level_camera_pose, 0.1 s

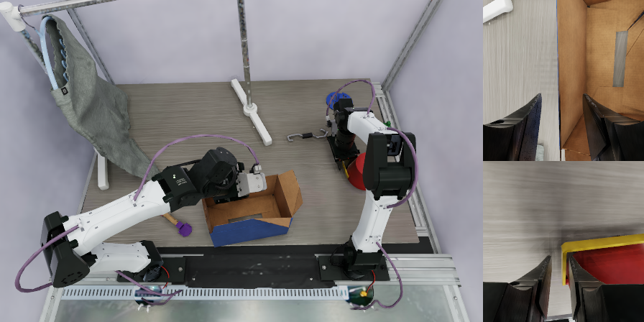R 345 927 526, 14 99 7, 98 -15 15, 19. L -39 764 374, 54 73 43, 16 41 -90, 43. Camera 950, -1 86 51, 100 2 0
R586732382514599507598485515019 L490691344554573543516541410043

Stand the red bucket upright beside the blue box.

R587731382514599508598485514020 L491691345555572543518540410000
